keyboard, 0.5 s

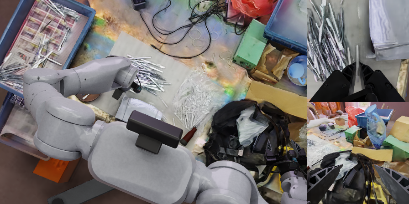R 452 1468 87, 0 61 79, 100 -1 1, 78. L -115 1620 319, 0 100 0, -49 0 -87, 6. Camera 1641, 0 99 16, 100 0 0

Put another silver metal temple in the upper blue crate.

L> r25 s1 x4
